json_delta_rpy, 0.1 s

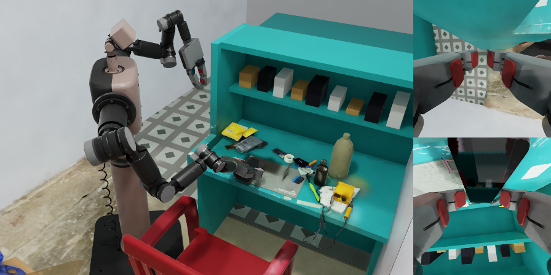R 599 -47 55, 50 65 -58, -73 67 13, 64. L 419 431 268, 27 2 -96, -62 -76 -19, 27. Camera 173 -1554 1294, 11 82 -56, 99 -14 0

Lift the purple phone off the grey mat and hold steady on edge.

{"right": {"position": {"x": 0.0, "y": 1.5, "z": 9.9}, "rotation": {"roll": 1.9, "pitch": 0.2, "yaw": 2.1}, "grip": 0.13}, "left": {"grip": 0.33}}
